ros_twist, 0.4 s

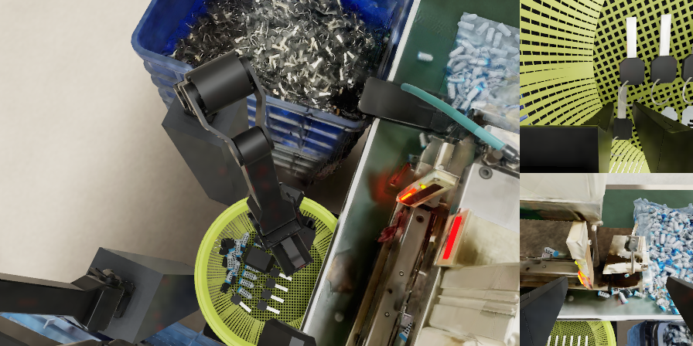R 350 -202 287, 77 0 -63, 1 -100 0, 86. L 239 30 -104, 8 1 -100, -6 -100 -2, 17. Camera 244 -73 767, -10 24 -97, 93 38 0

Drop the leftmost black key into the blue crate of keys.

right_twist: {linear: {x: 0.000, y: 0.000, z: 0.000}, angular: {x: 0.00, y: 0.00, z: 0.00}}
right_gripper: {position: 0.086}
left_twist: {linear: {x: 0.000, y: 0.000, z: 0.000}, angular: {x: 0.00, y: 0.00, z: 0.00}}
left_gripper: {position: 0.000}
